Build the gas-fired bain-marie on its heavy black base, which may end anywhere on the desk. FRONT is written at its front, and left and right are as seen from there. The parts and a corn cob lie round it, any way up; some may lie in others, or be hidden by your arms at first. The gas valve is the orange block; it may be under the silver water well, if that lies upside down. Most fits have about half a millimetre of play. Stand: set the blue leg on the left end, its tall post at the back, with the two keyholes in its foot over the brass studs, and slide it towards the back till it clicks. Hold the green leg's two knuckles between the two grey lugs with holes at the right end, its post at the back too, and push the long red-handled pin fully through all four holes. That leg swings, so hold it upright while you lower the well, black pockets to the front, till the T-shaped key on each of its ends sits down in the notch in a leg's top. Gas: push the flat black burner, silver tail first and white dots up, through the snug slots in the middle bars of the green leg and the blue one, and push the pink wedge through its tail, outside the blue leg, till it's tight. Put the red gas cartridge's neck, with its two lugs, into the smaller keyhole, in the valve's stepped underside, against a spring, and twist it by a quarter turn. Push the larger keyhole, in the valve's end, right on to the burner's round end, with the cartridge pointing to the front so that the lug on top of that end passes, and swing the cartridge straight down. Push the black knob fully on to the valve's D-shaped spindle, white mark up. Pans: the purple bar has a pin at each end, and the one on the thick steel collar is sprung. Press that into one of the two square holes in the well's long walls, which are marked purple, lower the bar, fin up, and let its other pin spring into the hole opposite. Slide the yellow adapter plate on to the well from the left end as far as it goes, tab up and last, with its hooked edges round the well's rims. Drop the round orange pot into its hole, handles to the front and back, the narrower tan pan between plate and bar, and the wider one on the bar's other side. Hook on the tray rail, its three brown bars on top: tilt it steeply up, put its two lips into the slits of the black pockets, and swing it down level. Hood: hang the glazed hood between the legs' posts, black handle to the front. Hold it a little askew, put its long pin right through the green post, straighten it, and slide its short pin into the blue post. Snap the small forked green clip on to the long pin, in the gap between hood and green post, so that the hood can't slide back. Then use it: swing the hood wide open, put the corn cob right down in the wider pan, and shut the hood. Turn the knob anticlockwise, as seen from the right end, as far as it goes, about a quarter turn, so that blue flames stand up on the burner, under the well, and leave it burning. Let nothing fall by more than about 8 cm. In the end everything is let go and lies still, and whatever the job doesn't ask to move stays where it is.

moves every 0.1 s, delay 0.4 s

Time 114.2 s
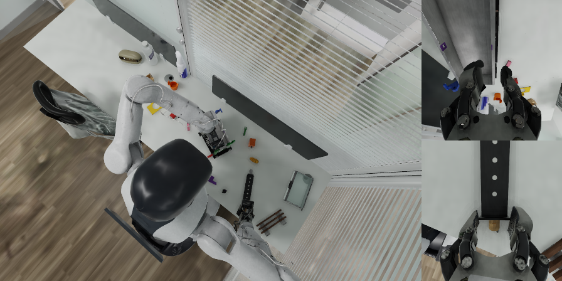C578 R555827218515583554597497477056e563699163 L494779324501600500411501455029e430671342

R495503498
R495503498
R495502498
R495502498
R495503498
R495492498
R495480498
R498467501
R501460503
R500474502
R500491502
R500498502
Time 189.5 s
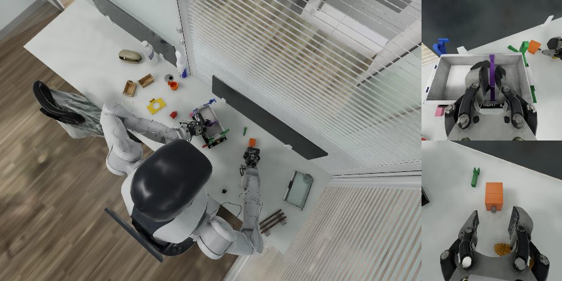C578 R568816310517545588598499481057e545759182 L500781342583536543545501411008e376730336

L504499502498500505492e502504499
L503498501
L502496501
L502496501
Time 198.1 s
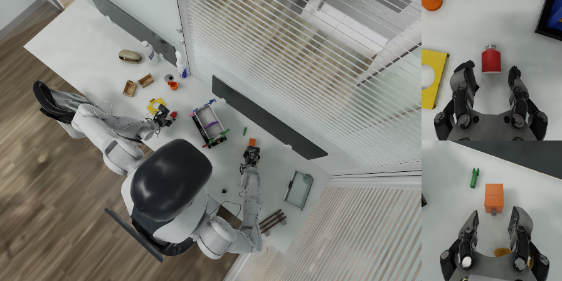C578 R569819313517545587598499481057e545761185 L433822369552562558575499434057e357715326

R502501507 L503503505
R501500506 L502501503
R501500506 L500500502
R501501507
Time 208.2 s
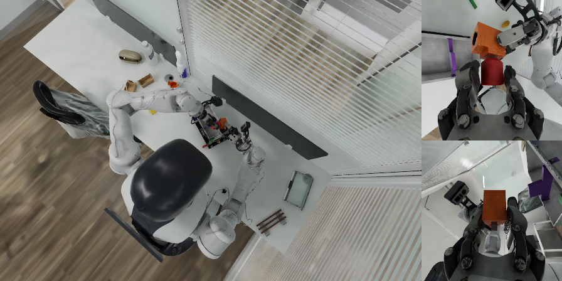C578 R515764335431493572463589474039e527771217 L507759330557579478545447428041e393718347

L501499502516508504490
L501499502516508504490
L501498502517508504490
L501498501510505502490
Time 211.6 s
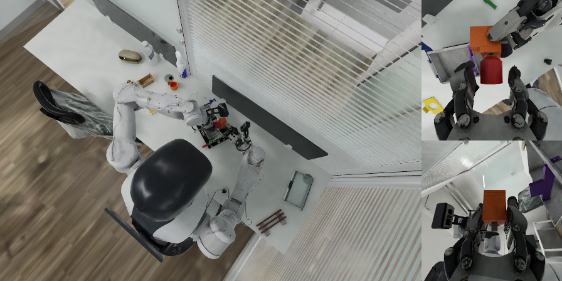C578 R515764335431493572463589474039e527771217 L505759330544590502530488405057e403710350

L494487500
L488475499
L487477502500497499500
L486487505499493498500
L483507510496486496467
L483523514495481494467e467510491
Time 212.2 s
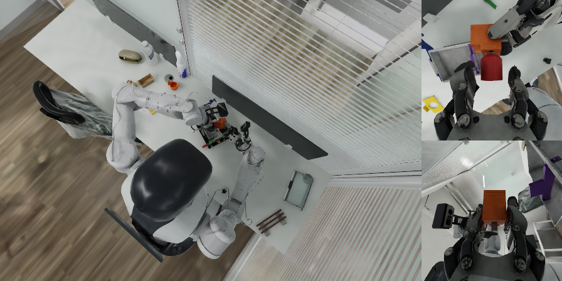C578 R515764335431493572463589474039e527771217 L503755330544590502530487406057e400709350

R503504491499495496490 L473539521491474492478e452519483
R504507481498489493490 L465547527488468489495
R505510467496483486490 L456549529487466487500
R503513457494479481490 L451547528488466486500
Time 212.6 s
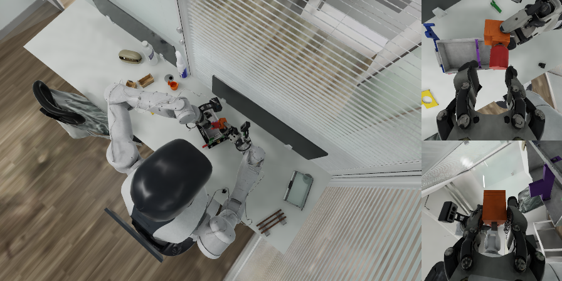C578 R515764336431493572464589474039e529770217 L498755335549587507547481414029e389709347

R501516458495479479490 L444542527491468486500
R498519461496480479490e540473491 L438538526494469485500
R497518472498486484490e531477492 L431533524497475491500
R499517481499490489490 L430530519499482497500
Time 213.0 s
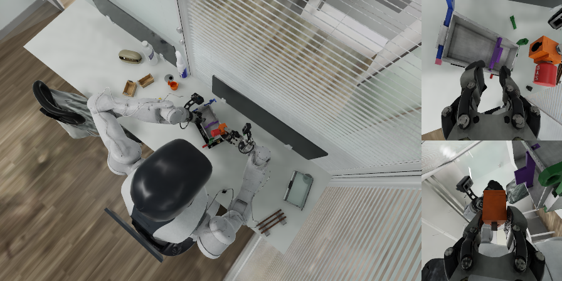C578 R517768323417511555487592463039e539765215 L484771347561577520573456447024e368710336

R498518486501492493490 L437522520503491502500
R500519487502494494490 L438520520504497509500
R506530485506495498490e508494491 L444517523505504514500e505467495
R509539482511495501490e505497490 L450517522505509517500e507474499
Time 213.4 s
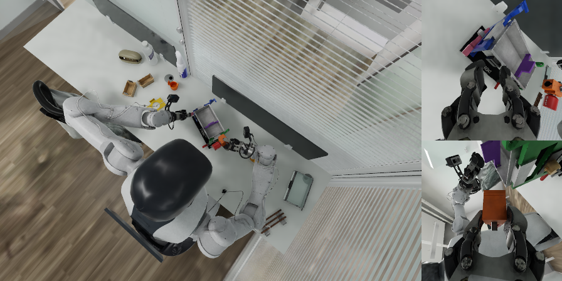C578 R516776312413532537517590460039e551757212 L460782358564566539576440476024e356694326

R511551487514502506490 L463513519505508515500
R506553492517507512490 L474510514503507512500
R497548497514510513490 L479510513502508512500
R492538502512511511490e480515505 L478510515503507512500
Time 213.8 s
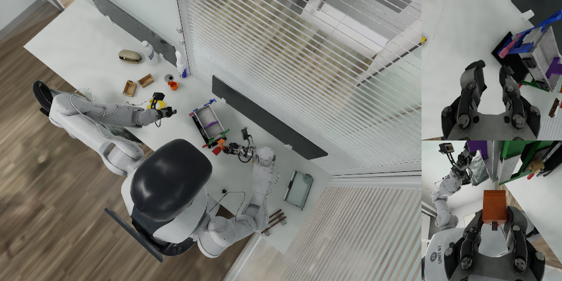C578 R518787307412532534524593473039e551757211 L437789366554573542584456469024e355682323

R491523505509510508490e488508503 L468516523504512518500
R492517503504508506490 L458524529504518524500
R495508502502504504490 L453529536503518522500
R498503501 L452532536501517519500
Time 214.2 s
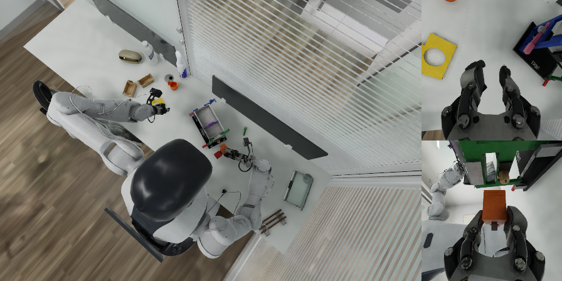C578 R519804306414508550507600496039e545762210 L428794372546580540586472457024e357680324

L453531534499514512500
Re507495499 L458528531498511506500
Re509494499 L465521524497508502500
R500502498 L474514519497506500500
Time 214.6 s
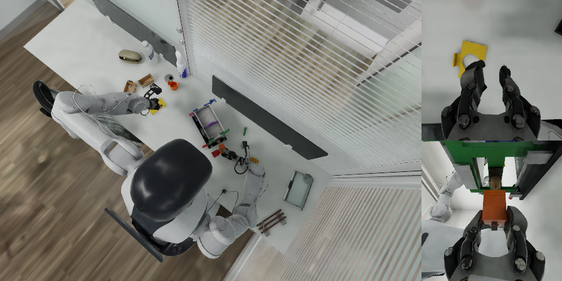C578 R517808307417502556502600499039e542764211 L410805384528590533574501433024e357685326

L481509515498505499500
L485507512498504499500
L492503507
L498500504
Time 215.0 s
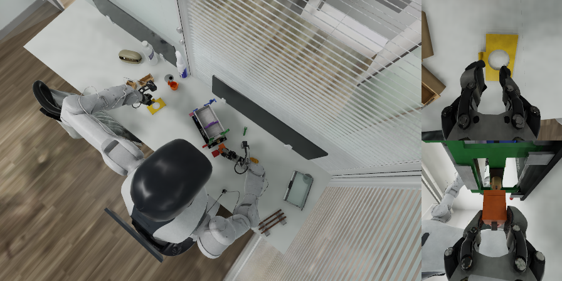C578 R517808307417501556501600499039e544763211 L396813394529593524563501422024e356696328

hold
hold
hold
hold
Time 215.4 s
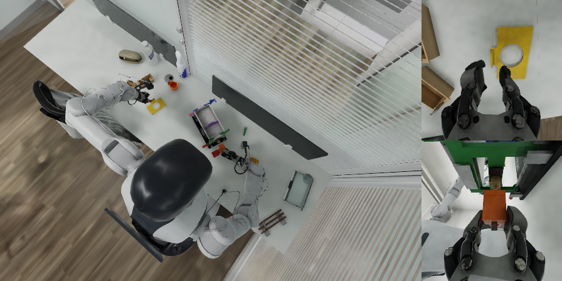C578 R517808307417501556501600499039e544763211 L392815397530593522560499420024e356701328

R498500503
R497501505
R496501505
R496502505
R496502505
R496502505e504496505
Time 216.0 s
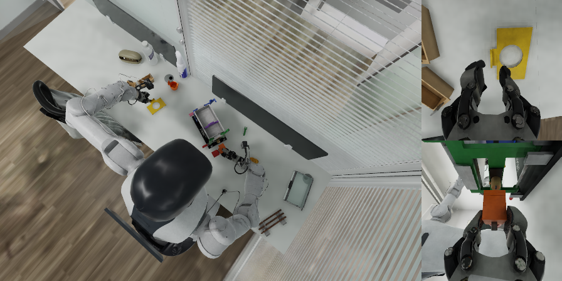C578 R516808308417501556501600500039e544763211 L392815397530593521560499420024e356701328

R498502503e505496503
R500502500
hold
hold
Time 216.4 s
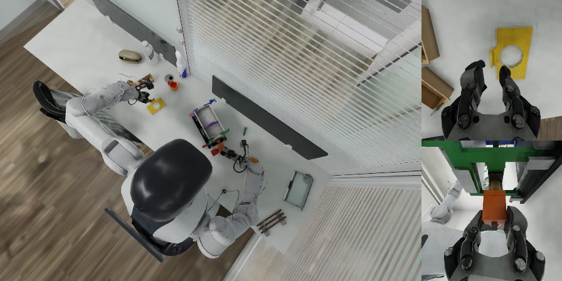C578 R515808310418500557501600500039e543763213 L392815397530593521560499420024e356701328

hold
hold
R500501500
R501502500
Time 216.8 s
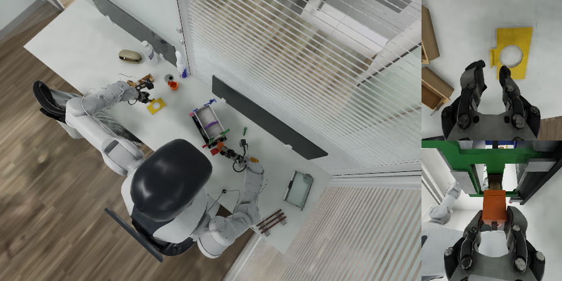C578 R515808310417501556501600500039e544762214 L392815397530593521560499420024e356701328

hold
hold
R498499500
R498499499
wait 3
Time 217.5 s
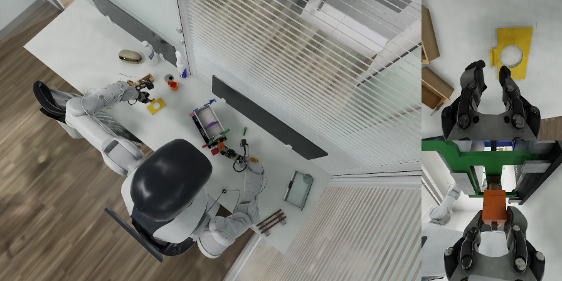C578 R515809311418501557501600500039e544762214 L392815397530593521560499420024e356701328

hold
hold
R498500499
R498500499
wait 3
R499501502
R498501505
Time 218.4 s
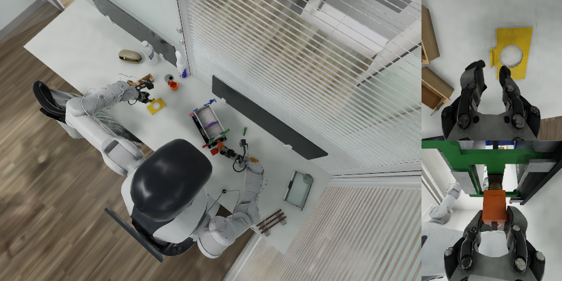C578 R515808310417501556501600500039e544762214 L392815397530593521560499420024e356701328

R498500505
R498499507
R497499508
R497499506
R497500506
R496500507e503496506
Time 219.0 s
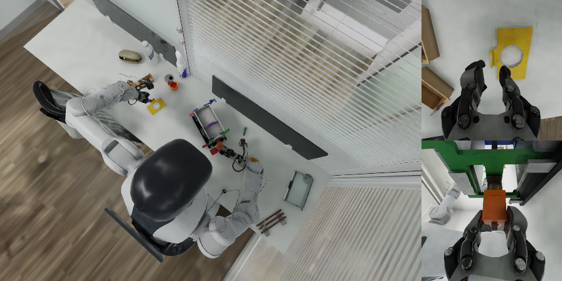C578 R514809311417501556501600499039e544762215 L392815397530593521560499420024e356701328

R497500506e504496505
R497500504
R497500506
R497500506
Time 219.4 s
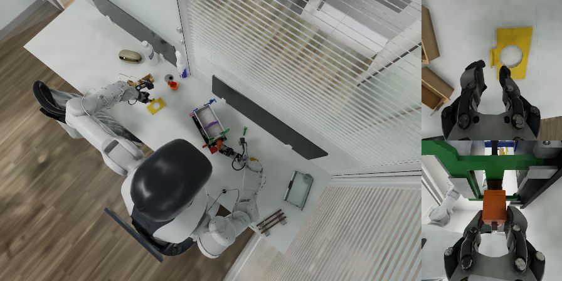C578 R513808314418501557501600499039e544762217 L392815397530593521560499420024e356701328

R498500503
hold
hold
hold
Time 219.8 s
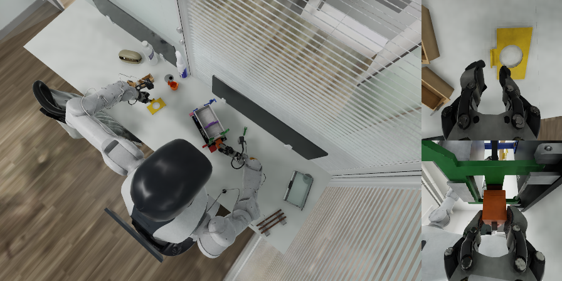C578 R512809316417501556501600499039e544761219 L392815397530593521560499420024e356701328

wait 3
R500499502504501494490
R501498502508501488490
R501498502509501485490
R501498502509501485490
R501498502509501485490
R501498502509501485490
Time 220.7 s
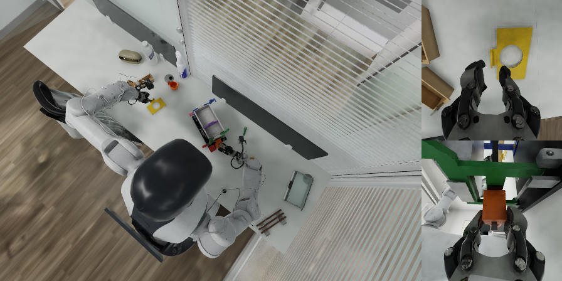C578 R512809316418506557510599505039e546761217 L392815397530593521560499420024e356701328

R501498502509501485490
R501498502509501485490
R500498502509501485490
R500498501509501485490
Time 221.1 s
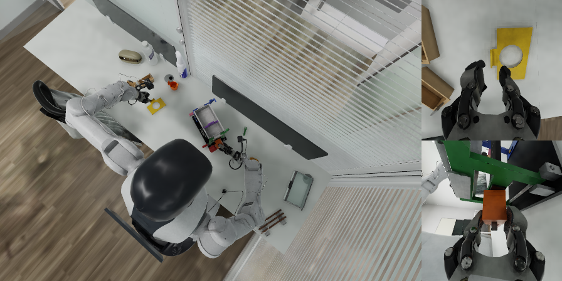C578 R512809316421518558533593517039e550759211 L392815397530593521560499420024e356701328

R500497501509501485490e500501485
R500497502509501485490e498502486
R500497502509501485490
R500497501509501485490
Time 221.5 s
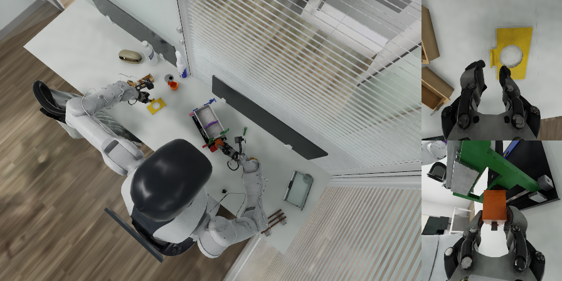C578 R513809316426528561554579529039e552757206 L392815397530593521560499420024e356701328

R500497501509500485490
R500497501509500485490
R500497501510500485490
R499497501510501485490
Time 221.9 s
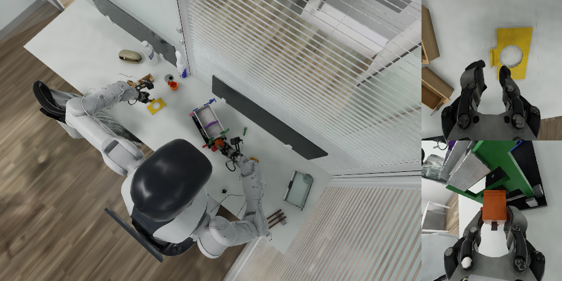C578 R513809316434537566571560537039e552757200 L392815397530593521560499420024e356701328

R499497501509501485490
R499497501509500486490
R499497501509500486490
R499497501509500485490
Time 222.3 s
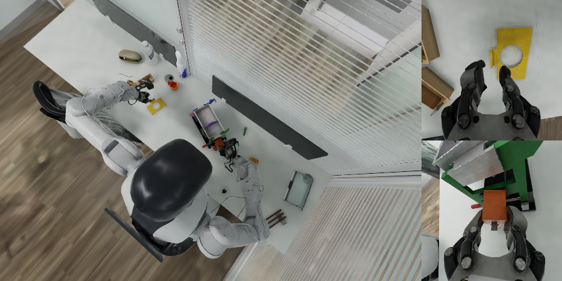C578 R513809316444543571582536544039e553756196 L392815397530593521560499420024e356701328

R499497501509500485490
R499497501510500485490e495503491
R498497500506500492490e495504494
R498497500
